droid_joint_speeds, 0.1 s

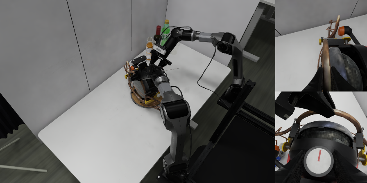R joints 14 115 -96 53 66 -89, 404 -32 224, 5 80 -60, 100 -9 -4, 42. L joints -37 101 -82 27 35 -36, 434 68 222, 65 -18 -74, -27 -96 0, 12. Camera -79 637 1054, 41 -46 -79, -74 -67 0

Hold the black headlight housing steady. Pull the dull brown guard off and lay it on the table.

[0.00, 0.00, 0.00, 0.00, 0.00, 0.00, 0.75, 0.19, -0.07, 0.07, -0.20, -0.08, 0.27, 1.00]
